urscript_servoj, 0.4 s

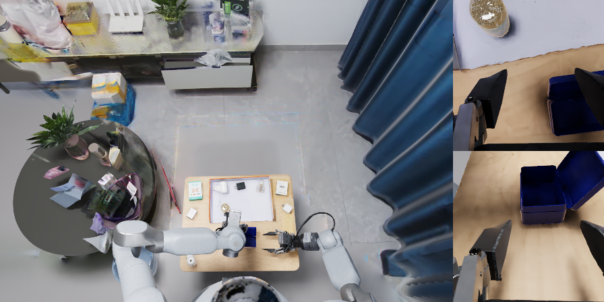R joints -58 60 7 55 4 32 -67, 312 -125 42, 7 88 -46, 100 -9 -1, 63. L joints 12 -65 72 -99 -107 4 -69, 383 7 110, 41 -6 -91, -13 -99 1, 65. Camera 64 20 1535, 43 2 -90, 0 -100 -2
servoj([-1.0166, 1.0540, 0.1205, 0.9578, 0.0708, 0.5672, -1.1661]) # right
rq_move(91) # right
servoj([0.2041, -1.1372, 1.2551, -1.7358, -1.8697, 0.0667, -1.1963]) # left
rq_move(87) # left

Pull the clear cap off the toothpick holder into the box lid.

servoj([-1.0259, 1.0354, 0.1631, 1.0184, 0.2262, 0.5108, -1.2666]) # right
rq_move(90) # right
servoj([0.1368, -0.9931, 1.2982, -1.7477, -1.7634, 0.1322, -1.0004]) # left
rq_move(90) # left
